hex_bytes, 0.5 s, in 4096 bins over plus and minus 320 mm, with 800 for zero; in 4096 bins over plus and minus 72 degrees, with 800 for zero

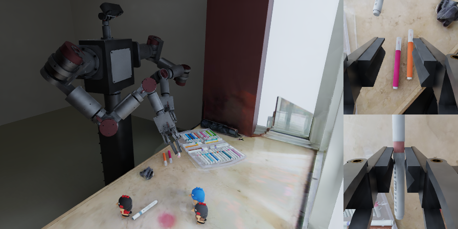R 29 565 1024, 41 89 -21, -91 42 -3, 12. L -17 529 1173, 9 82 -57, -99 0 -17, 32. Camera 687, 0 34 94, 100 0 0

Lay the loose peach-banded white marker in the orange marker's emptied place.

60F8AE72B8B474E75EFFF800800800800800800999
